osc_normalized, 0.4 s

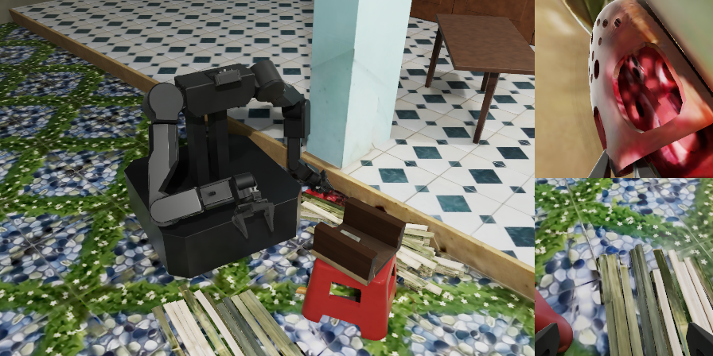R 569 -84 403, 82 -11 -57, -13 -99 0, 82. L 134 551 63, 43 67 -61, -22 -57 -79, 14. Base. Camera 1601 -652 1412, -71 41 -56, 50 87 0

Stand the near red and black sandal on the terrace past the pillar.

[0.000, 0.000, 0.000, 0.000, 0.000, 0.000, -0.67, -0.010, 0.040, 0.072, 0.064, 0.117, -0.045, 1.00, 0.000, 0.000, 0.000]
